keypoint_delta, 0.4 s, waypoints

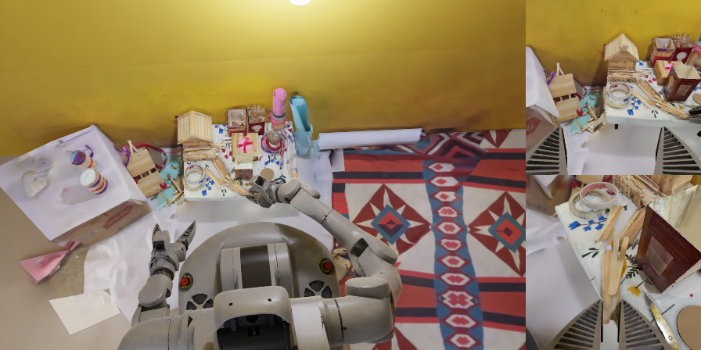R -72 1386 451, -51 82 26, 48 2 88, 21. L -317 1194 274, -5 65 76, 100 -1 8, 119. Camera 1411, -1 93 36, 100 1 0

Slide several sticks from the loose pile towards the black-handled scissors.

R509505509502501505497500497
